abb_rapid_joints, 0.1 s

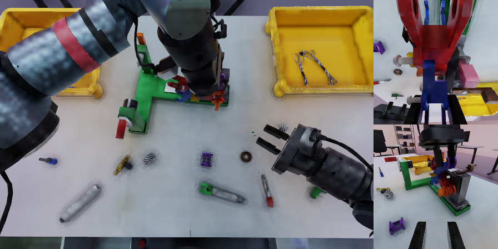R joints -38 -72 89 -95 126 53 79, 263 -180 125, 56 80 -20, 82 -57 1, 24. L joints -75 25 -46 -77 65 80 -52, 382 -56 162, -3 -36 -93, 99 -10 0, 28. Camera 143 3 602, 29 0 -96, 1 -100 0
T_ROB_R: MoveAbsJ [-37.9,-72.3,89.0,-95.0,125.6,52.9,79.1], vmax, fine, tool0;
T_ROB_R: g_MoveTo 24.2;
T_ROB_L: MoveAbsJ [-75.4,25.0,-46.4,-77.4,65.1,80.4,-52.0], vmax, fine, tool0;
T_ROB_L: g_MoveTo 27.9;

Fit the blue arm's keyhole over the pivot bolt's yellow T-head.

T_ROB_R: g_MoveTo 24.5;
T_ROB_L: MoveAbsJ [-76.9,23.9,-47.5,-76.2,64.0,81.3,-53.1], vmax, fine, tool0;
T_ROB_L: g_MoveTo 0.0;
